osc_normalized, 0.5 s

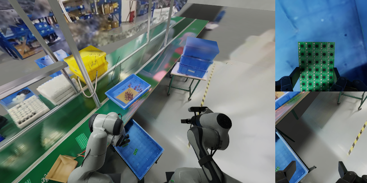R 347 -361 551, 46 0 -89, 0 -100 0, 88. L 396 185 9, 0 -1 -100, -43 90 -1, 72. Camera -50 46 1326, 68 -2 -73, -3 -100 1

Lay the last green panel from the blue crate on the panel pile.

[-0.065, 0.350, -0.361, 0.052, 0.228, -0.106, -0.06, -0.250, -0.187, 0.372, 0.003, -0.002, 0.098, -0.31]
